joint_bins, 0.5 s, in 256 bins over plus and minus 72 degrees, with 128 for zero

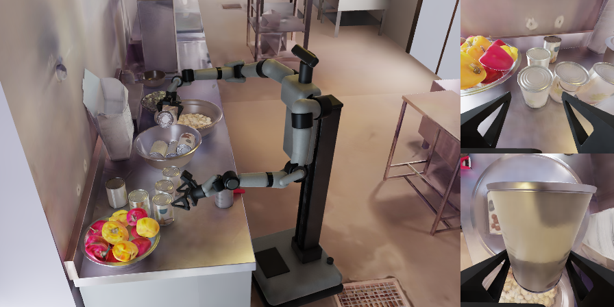R joints -31 60 -12 -91 -1 26 -79, 532 -384 220, 24 33 -91, 90 -44 8, 86. L joints -7 17 -6 -98 11 28 -22, 634 139 130, 81 -44 -38, -47 -88 1, 89. Camera 895 1488 1280, -29 -77 -56, -94 35 0

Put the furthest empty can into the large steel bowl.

133 115 127 151 114 110 135 224 128 128 128 128 128 128 128 255
